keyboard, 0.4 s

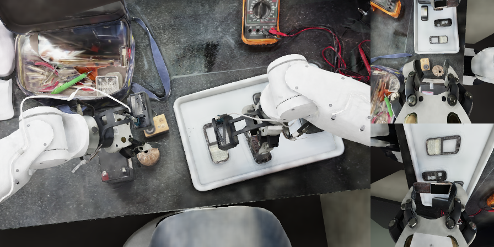R 163 1035 169, -13 97 -18, -22 15 96, 86. L -74 986 165, 75 65 16, 23 -2 -97, 52. Camera 1148, 0 98 18, 100 0 0

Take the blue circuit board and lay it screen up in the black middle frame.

R> d9 f15 s4 i9 q8 l5 x7 L> x1
